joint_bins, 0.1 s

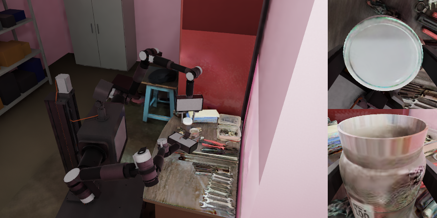R joints 24 81 -21 -105 8 30 111, 576 89 100, 51 83 -22, 85 -53 0, 59. L joints -65 93 59 -69 10 -88 49, 537 114 193, 0 0 -100, 98 18 0, 56. Torso joints 227. Base. Camera 532 -1169 1146, -9 82 -56, 99 11 0

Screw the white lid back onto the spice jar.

128 128 128 128 128 128 128 54 130 130 129 131 128 128 128 48 128 128 128 128
